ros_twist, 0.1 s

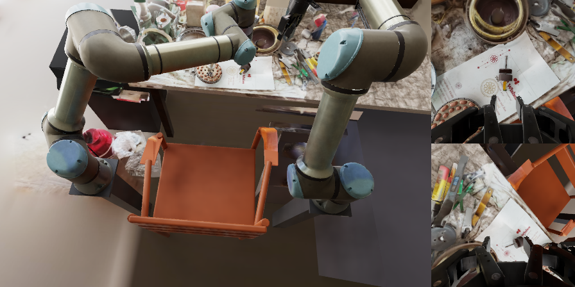R 629 -266 201, -22 21 -95, -69 66 30, 60. L 555 -96 144, 15 -8 -99, -50 -87 0, 36. Camera -258 -27 984, 41 2 -91, 7 -100 1

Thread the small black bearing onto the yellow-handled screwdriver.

right_twist: {linear: {x: 0.000, y: 0.000, z: 0.000}, angular: {x: 0.00, y: 0.00, z: 0.00}}
right_gripper: {position: 0.060}
left_twist: {linear: {x: 0.003, y: -0.003, z: -0.017}, angular: {x: 0.00, y: 0.00, z: 0.00}}
left_gripper: {position: 0.036}
